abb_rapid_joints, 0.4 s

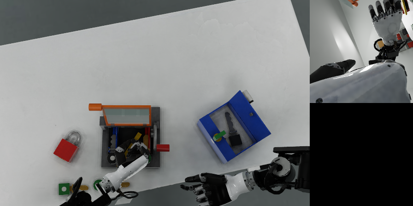R joints 55 -53 -28 103 58 27 -27, 206 -76 186, 44 86 24, -35 41 -84, 24, tips -19 117 200, -20 167 220, -32 110 174, -53 115 167, -72 125 156. L joints -23 15 -21 -67 -122 16 28, 370 35 73, 85 -17 -50, -23 -97 -6, 15, tips 30 117 189, 33 170 199, 39 126 148, 60 131 142, 81 134 135. Camera 170 16 1276, 25 -6 -97, -24 -97 0
T_ROB_R: MoveAbsJ [55.3,-52.9,-28.2,102.6,58.4,26.5,-27.0], vmax, fine, tool0;
T_ROB_R: g_MoveTo 24.1;
T_ROB_R: Set_thumb [-19.0,117.3,200.2];
T_ROB_R: Set_index [-19.7,167.3,220.0];
T_ROB_R: Set_middle [-31.6,109.6,174.0];
T_ROB_R: Set_ring [-52.8,115.0,166.8];
T_ROB_R: Set_little [-72.0,124.9,156.4];
T_ROB_L: MoveAbsJ [-23.1,15.4,-20.5,-66.9,-122.2,16.1,27.9], vmax, fine, tool0;
T_ROB_L: g_MoveTo 15.3;
T_ROB_L: Set_thumb [30.0,116.9,189.2];
T_ROB_L: Set_index [32.8,169.7,199.4];
T_ROB_L: Set_middle [38.6,125.9,148.2];
T_ROB_L: Set_ring [60.3,130.7,141.9];
T_ROB_L: Set_little [81.5,134.4,135.2];

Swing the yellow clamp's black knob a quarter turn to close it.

T_ROB_R: g_MoveTo 28.4;
T_ROB_R: Set_thumb [-19.2,118.2,199.8];
T_ROB_R: Set_index [-19.8,166.5,220.0];
T_ROB_L: MoveAbsJ [-19.6,16.3,-21.6,-71.8,-120.5,15.5,25.6], vmax, fine, tool0;
T_ROB_L: g_MoveTo 0.0;
T_ROB_L: Set_thumb [30.0,117.0,189.2];
T_ROB_L: Set_index [32.8,169.5,199.4];
